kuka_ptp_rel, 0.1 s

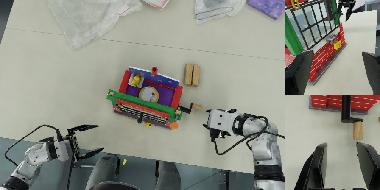R joints -39 -74 33 13 29 -4 69, 288 -192 80, 19 63 -75, 98 -7 18, 36. L joints 27 61 -3 -17 -39 -41 -45, 171 120 118, 43 -90 -3, -88 -42 -23, 60. Camera 141 -16 837, 24 4 -97, 17 -98 0

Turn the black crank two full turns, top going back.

R: PTP_REL {A1 -1.28, A2 0.82, A3 0.46, A4 1.09, A5 -0.17, A6 1.26, A7 1.07}
R: GRIP(36.0)
L: GRIP(59.8)
